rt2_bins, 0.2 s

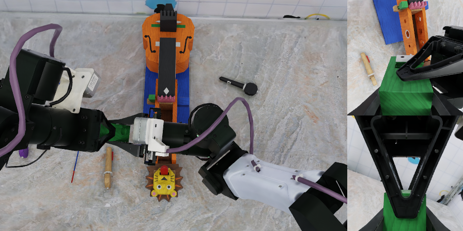R 290 113 223, 6 100 6, 90 -8 43, 31. L 285 126 238, 33 -47 -82, -27 -88 40, 42. Camera 1 8 841, 47 -2 -88, 1 -100 2

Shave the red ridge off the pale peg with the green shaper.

0 128 128 128 128 129 128 255 128 128 128 126 128 126 255
